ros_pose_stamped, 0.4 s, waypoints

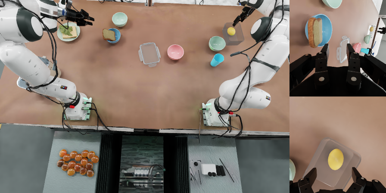R 697 -725 121, -1 0 -100, 57 -82 0, 83. L 557 430 231, 21 -78 -59, 16 -56 81, 39. Camera -260 12 1116, 28 0 -96, 4 -100 1
right_pose: {position: {x: 0.6969, y: -0.7253, z: 0.1211}, orientation: {x: -0.955, y: -0.296, z: 0.003, w: 0.001}}
right_gripper: {position: 0.0826}
left_pose: {position: {x: 0.5567, y: 0.4300, z: 0.2311}, orientation: {x: 0.882, y: 0.119, z: 0.060, w: 0.451}}
left_gripper: {position: 0.0388}

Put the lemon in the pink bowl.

right_pose: {position: {x: 0.6948, y: -0.7255, z: 0.0363}, orientation: {x: -0.954, y: -0.300, z: 0.003, w: 0.001}}
right_gripper: {position: 0.0716}
left_pose: {position: {x: 0.5563, y: 0.4298, z: 0.2317}, orientation: {x: 0.882, y: 0.119, z: 0.061, w: 0.452}}
left_gripper: {position: 0.0384}
